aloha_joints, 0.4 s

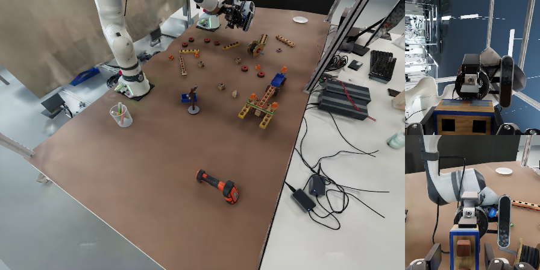R joints 59 9 4 -118 114 163 -126, 325 114 306, 13 87 -48, 99 -13 3, 54. L joints -7 27 -13 -141 -102 70 78, 332 126 294, -14 -87 48, 7 47 88, 64. Camera 821 -1087 765, -29 48 -83, 87 49 -2
[-0.114, 0.477, -0.223, -2.462, -1.775, 1.226, 1.368, 0.73, 1.021, 0.164, 0.068, -2.053, 1.985, 2.838, -2.202, 0.61]

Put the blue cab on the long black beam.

[-0.114, 0.477, -0.223, -2.462, -1.775, 1.226, 1.368, 0.27, 1.030, 0.174, 0.071, -2.038, 1.982, 2.879, -2.200, 0.61]
